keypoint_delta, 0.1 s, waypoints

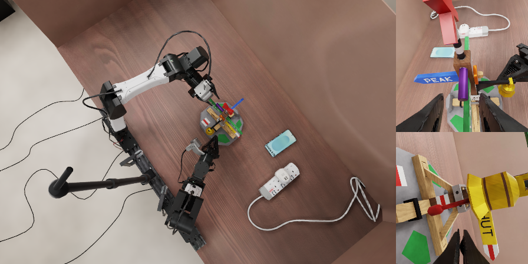R 77 1293 162, 41 20 89, 41 -91 2, 0. L 62 1121 292, 66 51 -56, -72 20 -67, 35. Camera 1406, 0 99 15, 100 0 0

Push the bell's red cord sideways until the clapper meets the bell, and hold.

R497509509503502497501502499 L500501500496500496502498502
